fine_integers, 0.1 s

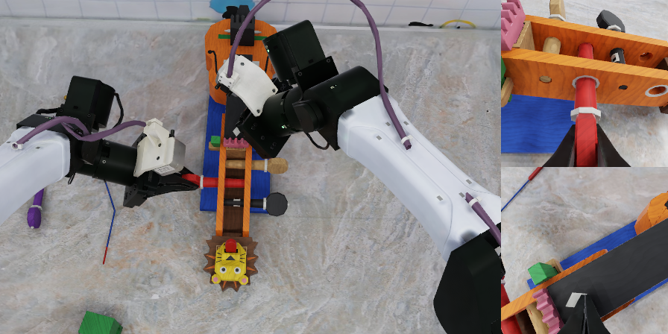R 432 7 152, 31 52 -80, 85 -52 -1, 0. L 363 85 100, -1 -87 -49, -100 2 -1, 11. Camera 1 8 841, 47 -2 -88, 1 -100 2
43198,669,15226,-23644,-13274,-7894,0,36262,8525,10048,15551,-15951,9235,1078

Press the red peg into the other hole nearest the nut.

41598,274,12705,-23827,-13311,-7287,0,34968,5419,11748,13958,-16051,9547,0
